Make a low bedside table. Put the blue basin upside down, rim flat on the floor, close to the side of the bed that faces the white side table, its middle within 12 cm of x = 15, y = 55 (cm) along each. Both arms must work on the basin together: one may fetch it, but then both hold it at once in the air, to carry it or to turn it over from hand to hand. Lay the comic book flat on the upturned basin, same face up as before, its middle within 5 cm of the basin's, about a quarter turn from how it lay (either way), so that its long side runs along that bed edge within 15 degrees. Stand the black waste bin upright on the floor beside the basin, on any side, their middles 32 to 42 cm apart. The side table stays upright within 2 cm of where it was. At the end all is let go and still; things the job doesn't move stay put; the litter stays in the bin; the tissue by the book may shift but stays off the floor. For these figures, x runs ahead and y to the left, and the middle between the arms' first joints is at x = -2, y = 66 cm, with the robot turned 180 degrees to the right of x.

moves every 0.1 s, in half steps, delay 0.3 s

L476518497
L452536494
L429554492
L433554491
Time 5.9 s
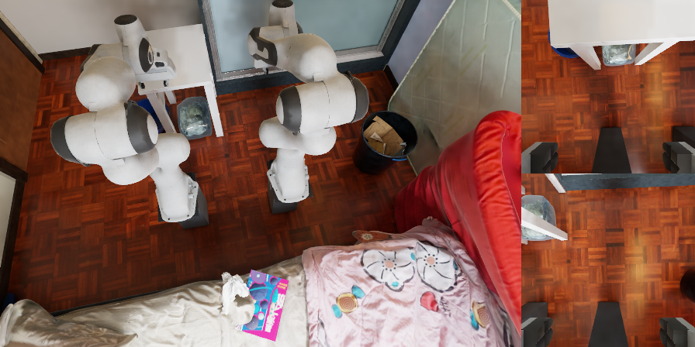C565 R519725474500600497599501516079e538638362 L396724453498600498599502515078e415638340

L429560490
L426564493497502500500
L419568491
L432560492
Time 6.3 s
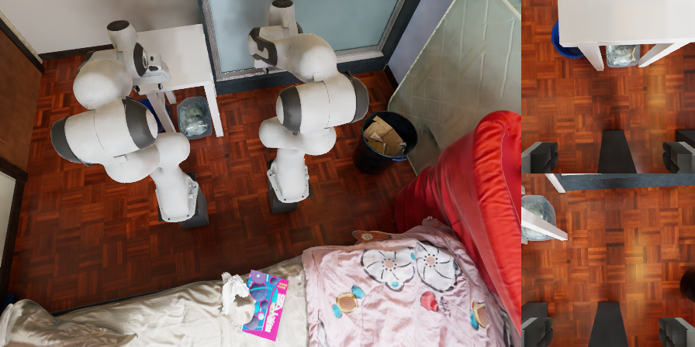C565 R519725474500600497599501516078e538638362 L388729452499600499599501516078e415637342

L430562491
L426564493
L419568491
L432560492496502502500
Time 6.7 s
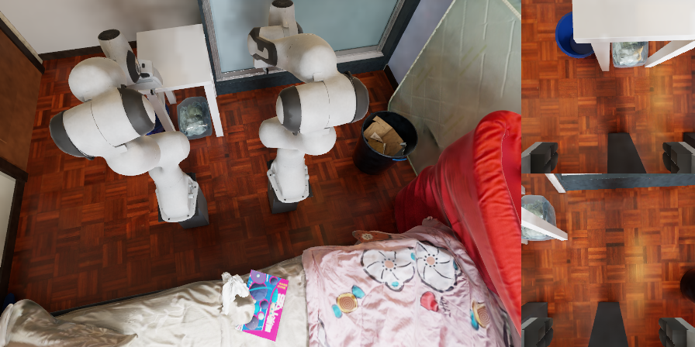C565 R519725474500600497599501516078e538638362 L378736451499600500599501517078e413635347

L430562491
L427564491
L417568490497502500500
L429558492
